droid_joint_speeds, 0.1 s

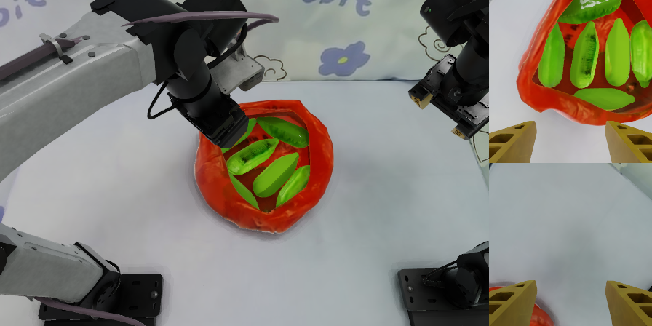R joints 21 83 77 -81 16 74, 251 -259 192, 16 -23 -96, -80 -60 1, 55. L joints -38 85 76 -65 3 8, 245 110 182, 19 -22 -96, -72 -69 1, 55. Camera -68 85 644, 46 -3 -89, -2 -100 3

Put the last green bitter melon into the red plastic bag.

[0.00, 0.00, 0.00, 0.00, 0.00, 0.00, 0.42, 0.18, -0.11, -0.07, -0.03, 0.06, 0.19, 0.42]
